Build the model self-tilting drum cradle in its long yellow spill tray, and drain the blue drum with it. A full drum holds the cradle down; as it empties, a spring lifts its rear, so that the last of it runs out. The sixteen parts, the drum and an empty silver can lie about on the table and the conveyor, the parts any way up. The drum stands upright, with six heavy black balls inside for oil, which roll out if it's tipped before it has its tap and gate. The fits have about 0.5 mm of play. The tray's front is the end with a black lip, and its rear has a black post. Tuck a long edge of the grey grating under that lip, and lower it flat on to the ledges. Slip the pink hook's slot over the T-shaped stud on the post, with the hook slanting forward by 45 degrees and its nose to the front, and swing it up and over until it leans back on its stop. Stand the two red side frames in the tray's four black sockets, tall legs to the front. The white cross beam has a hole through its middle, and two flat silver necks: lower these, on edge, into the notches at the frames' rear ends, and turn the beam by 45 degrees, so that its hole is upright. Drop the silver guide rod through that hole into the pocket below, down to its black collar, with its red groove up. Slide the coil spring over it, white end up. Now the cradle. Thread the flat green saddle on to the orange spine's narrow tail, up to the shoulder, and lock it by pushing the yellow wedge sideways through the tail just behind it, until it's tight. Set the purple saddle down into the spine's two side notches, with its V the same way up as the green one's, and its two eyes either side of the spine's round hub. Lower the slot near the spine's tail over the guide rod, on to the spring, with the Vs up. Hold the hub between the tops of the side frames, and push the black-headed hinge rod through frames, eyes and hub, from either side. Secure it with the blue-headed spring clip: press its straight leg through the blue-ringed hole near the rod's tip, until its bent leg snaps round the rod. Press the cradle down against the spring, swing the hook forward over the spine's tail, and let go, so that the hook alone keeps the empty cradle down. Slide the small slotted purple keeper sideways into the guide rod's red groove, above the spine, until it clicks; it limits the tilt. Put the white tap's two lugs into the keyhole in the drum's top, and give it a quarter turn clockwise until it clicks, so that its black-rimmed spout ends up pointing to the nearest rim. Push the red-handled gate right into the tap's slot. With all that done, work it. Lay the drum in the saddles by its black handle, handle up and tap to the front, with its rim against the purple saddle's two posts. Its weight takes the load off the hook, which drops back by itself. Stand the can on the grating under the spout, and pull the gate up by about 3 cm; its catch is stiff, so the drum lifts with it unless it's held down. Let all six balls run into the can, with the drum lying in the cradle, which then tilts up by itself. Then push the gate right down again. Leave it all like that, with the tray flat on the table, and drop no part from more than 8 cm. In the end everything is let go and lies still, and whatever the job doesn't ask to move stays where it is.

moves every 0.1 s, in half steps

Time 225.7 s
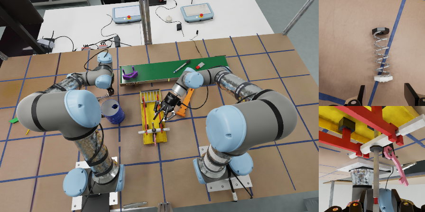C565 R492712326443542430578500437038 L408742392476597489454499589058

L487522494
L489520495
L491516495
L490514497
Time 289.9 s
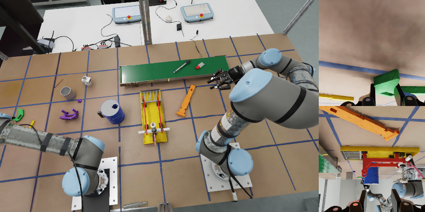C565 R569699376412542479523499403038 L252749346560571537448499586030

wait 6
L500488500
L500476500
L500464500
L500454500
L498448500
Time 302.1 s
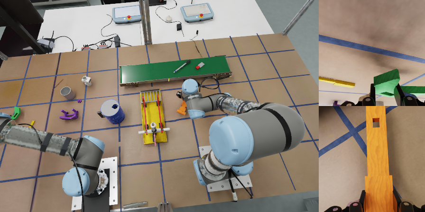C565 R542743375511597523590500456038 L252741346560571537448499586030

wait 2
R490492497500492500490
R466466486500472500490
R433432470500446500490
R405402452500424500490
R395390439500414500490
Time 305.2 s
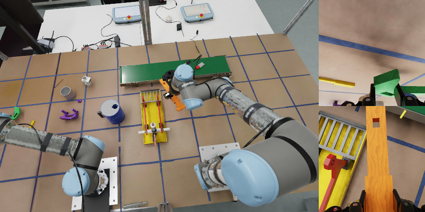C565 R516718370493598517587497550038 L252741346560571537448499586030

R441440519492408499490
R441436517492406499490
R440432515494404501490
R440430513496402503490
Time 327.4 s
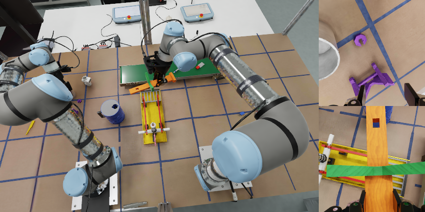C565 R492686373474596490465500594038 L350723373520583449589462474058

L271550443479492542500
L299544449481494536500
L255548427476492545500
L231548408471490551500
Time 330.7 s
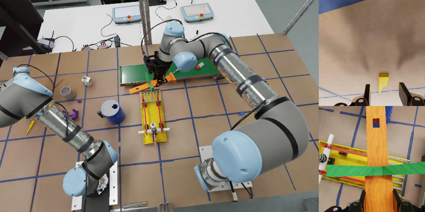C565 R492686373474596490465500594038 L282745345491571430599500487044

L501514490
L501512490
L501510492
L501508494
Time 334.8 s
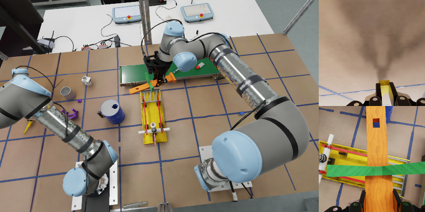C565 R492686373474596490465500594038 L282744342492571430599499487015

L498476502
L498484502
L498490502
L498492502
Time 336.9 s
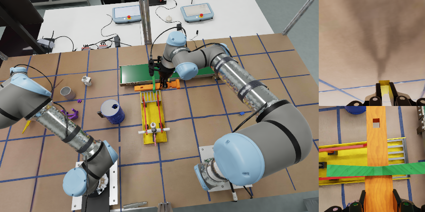C565 R500697374480598496499504600038 L282741342491571430599499487015

R558574501500578486490
R563578500500584486490
R565580496501588488490
R569582493501592488490
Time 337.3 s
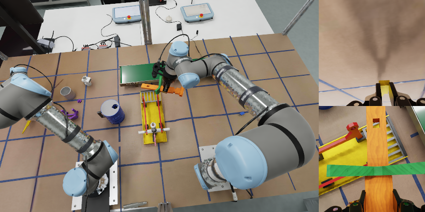C565 R507706374486599502533503594038 L282741342491571430599499487015

R572582489503594488490
R574580485505596491490
R575578483507598491490
R577576479509600493490
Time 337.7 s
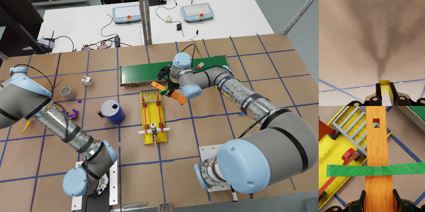C565 R515716372492599508567499574038 L282741342491571430599499487015

R577574477509600495490
R576570473510598497490
R576566469512596498490
R575562467512594500490
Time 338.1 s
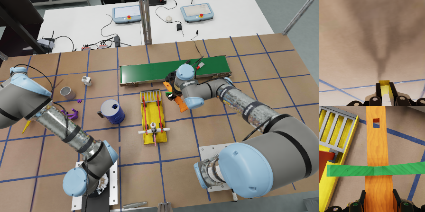C565 R524725369499599514591495541038 L282741342491571430599499487015

R573558465514592502490
R571554465514588502490
R567548464516584504490
R563544465516580504490
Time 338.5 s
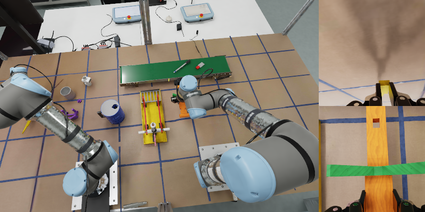C565 R533731365504598519600495505038 L282741342491571430599499487015

R559538465516574504490
R555534466514568504490
R548530470514560504490
R542524473512552503490
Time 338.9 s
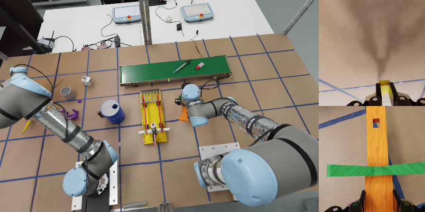C565 R539736361509597523597497476038 L282741342491571430599499487015

R535520476510544503490
R529514481508534503490
R520510486506524503490
R513506492504516502490
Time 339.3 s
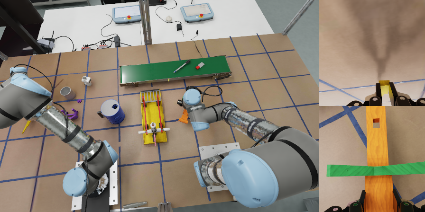C565 R543738358511596524592499461038 L282741342491571430599499487015

R509504495504508502490
R504502499
hold
hold
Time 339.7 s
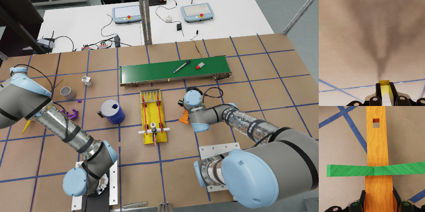C565 R543738358511596525591500459038 L282741342491571430599499487015

hold
hold
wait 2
L503498506502498502490
L519492525505496505490
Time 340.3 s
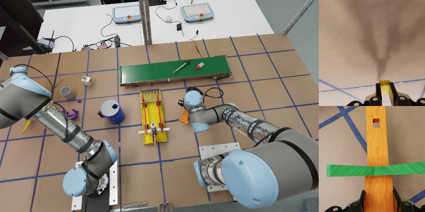C565 R543738358511596526591501458038 L282741342491571430599500487015

L544480554511490507490
L577466590519484510490
L613452625525476513490
L652436654532470516490
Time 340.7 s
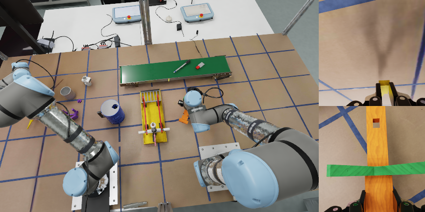C565 R543738358511596525591501458038 L290738352492575435600504493015

L692418677536462517490
L660432643531470514490
L689420651533464512490
L720406656533460510490
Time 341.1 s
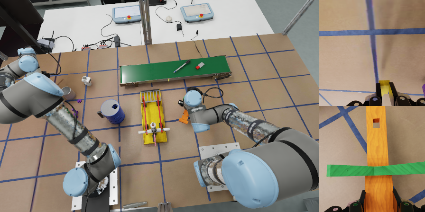C565 R543738358511596525591500458038 L311729371496583445599511508015

L682422623527466507490
L721404634530460506490
L667426595520470502490
L713406605524464499490
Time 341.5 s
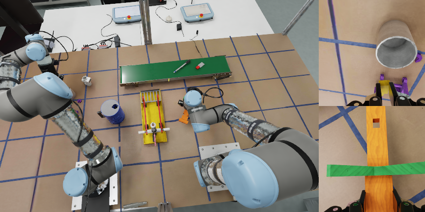C565 R543738358511596525591500458038 L335719386501589455596512525015

L755384608525458497490
L713402585521464497490
L752382584521458493490
L686412557513470494490
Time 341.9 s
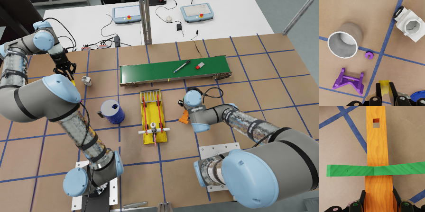C565 R543738358511596525591500458038 L362706398508593464591507541015

L723394556513464490490
L752376548512460487490
L707398536509468489490
L730384527508464487490
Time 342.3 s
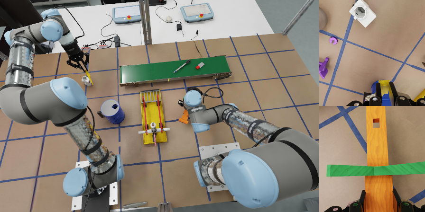C565 R543738358511596526591500458038 L388694404517594471584501554015

L734380515506464485490
L685404507503472488490
L686400499502472486490
L672406493502476486490
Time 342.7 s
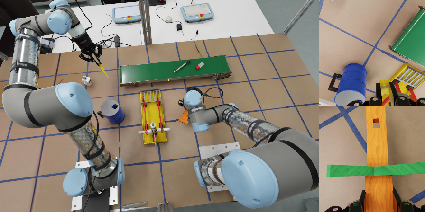C565 R543738358511596526591501458038 L412681405526593475576496564015

L657414489500478488490
L626430490499482490490
L586452491499488492490
L551470494500492496490
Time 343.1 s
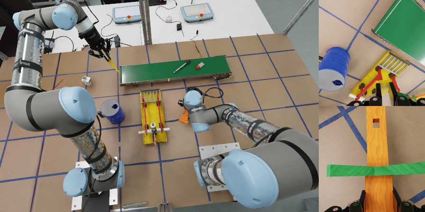C565 R543738358511596526591501458038 L428672404532592478571493570015

L527484495
L514492498
L508496499
L504500499
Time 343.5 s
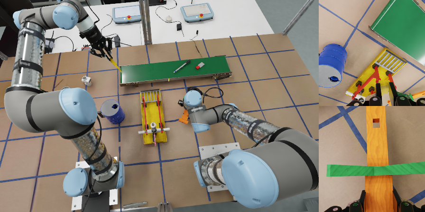C565 R543738358511596526591501458038 L430671404532592479570492571015

hold
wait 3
L511510505498500498490
L544538518499494496490
L597580530497488492490
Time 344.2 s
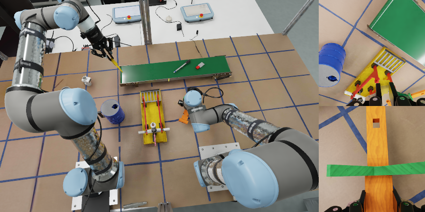C565 R543738358511596526591501458038 L433672404533592479569491572015

L658630540494480485490
L719674539490474481490
L688646529490478483490
L724670512486474480490
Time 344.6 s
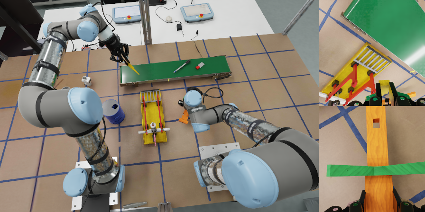C565 R543738358511596526591501458038 L454689409541589480562489578015

L667626501490480485490
L708652480484478482490
L742672452479474477490
L699642454482480482490
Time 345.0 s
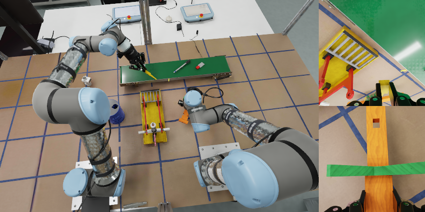C565 R543738358511596526591501458038 L479707408550584479553489584015

L721654427476478479490
L659610439482484486490
L674618415478484483490
L674616399476484483490
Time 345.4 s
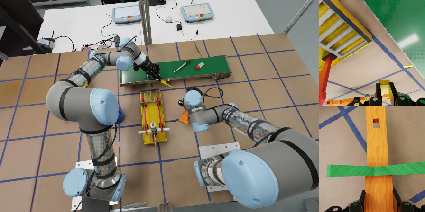C565 R543738358511596526591501458038 L501722400558578476546493589015

L667610392476486485490
L635590404479488487490
L591562431485492492490
L554538456491496495490
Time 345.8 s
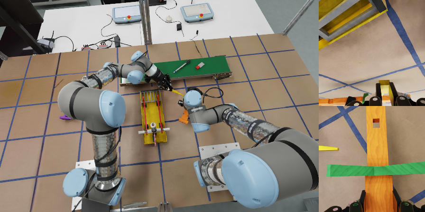C565 R543738358511596526591501458038 L518733389563572473541498591015

L527522477494498497490
L513512490
L507508495
L502506498
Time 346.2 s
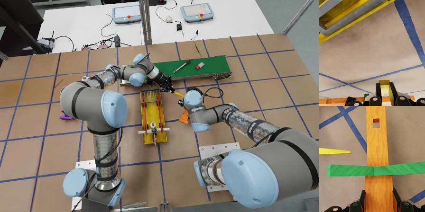C565 R543738358511596526591501458038 L521735386564571472540499592015

L500504500
hold
hold
hold
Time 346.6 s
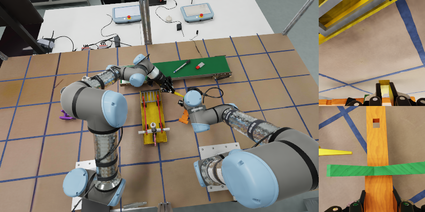C565 R543738358511596526591500458038 L521735386564571472540500592015

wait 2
L502498496
L503498492
L505498489
L506498485
L508498483
L508498483
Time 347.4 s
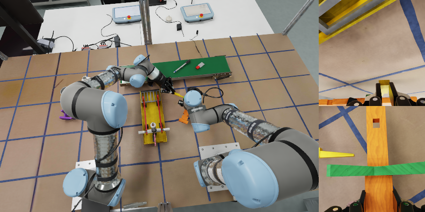C565 R543738358511596526591500458038 L521735385564571472540500592015

L508498485
L508496485
L508496487
L506496487
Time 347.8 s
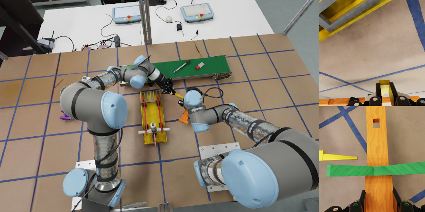C565 R543738358511596526591500458038 L522735383564571472540500592015

L505496489
L505498489
L505498491
L505498491
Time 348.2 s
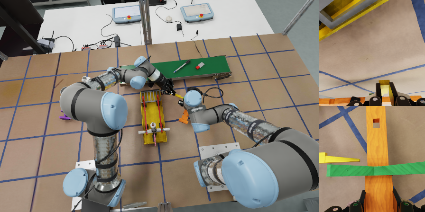C565 R543738358511596526591500458038 L523735382564571472540500592015

L505496491
L505496491
L507496491
L507498491
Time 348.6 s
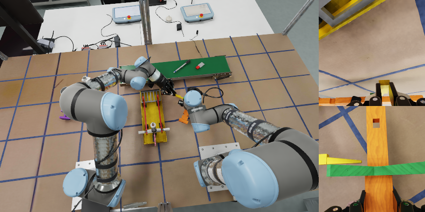C565 R543738358511596526591500458038 L523735381564571472540500592015

L507498491
L507498491
L505498493
L505496495
